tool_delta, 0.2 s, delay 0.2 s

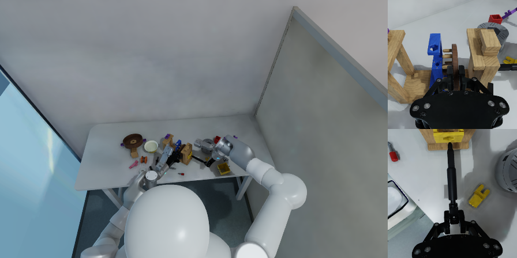R 94 1067 596, -28 94 18, 51 -1 86, 14. L -82 1040 657, 49 26 83, 86 -1 -50, 7. Camera 1142, 1 78 63, 100 -1 0

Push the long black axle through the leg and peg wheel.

R525499508500500500486 L501500500500500500493
